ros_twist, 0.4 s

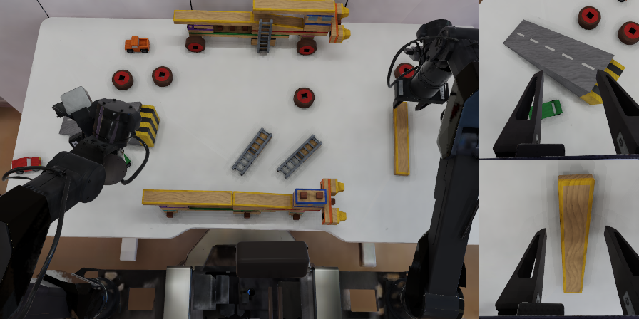R 439 -370 57, -1 0 -100, -9 -100 0, 52. L 328 304 203, 68 34 -65, 48 -88 5, 47. Camera -1 33 954, 32 0 -95, 0 -100 0

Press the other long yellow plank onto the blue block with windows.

right_twist: {linear: {x: -0.004, y: 0.000, z: -0.063}, angular: {x: 0.00, y: -0.01, z: 0.00}}
right_gripper: {position: 0.052}
left_twist: {linear: {x: 0.000, y: 0.000, z: 0.000}, angular: {x: 0.00, y: 0.00, z: 0.00}}
left_gripper: {position: 0.047}
